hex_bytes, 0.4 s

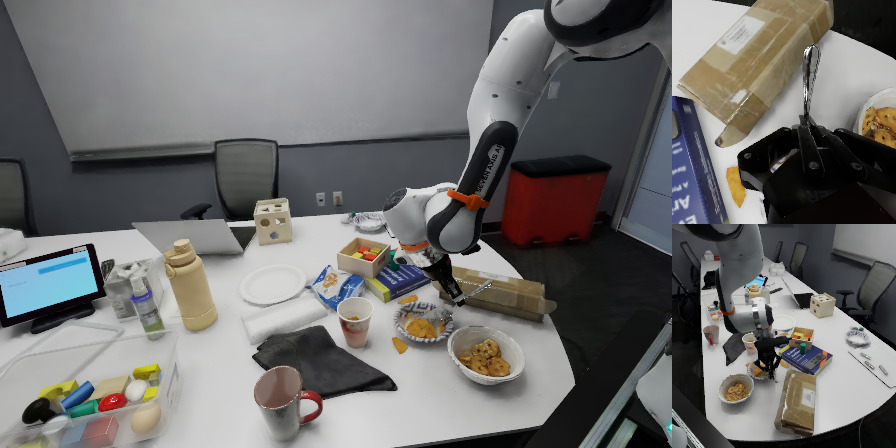R 281 560 687, 50 86 3, 11 -3 -99, 7. Camera 630, -3 42 91, 100 7 0

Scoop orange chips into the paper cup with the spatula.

8597E57DA8608B4819FF3
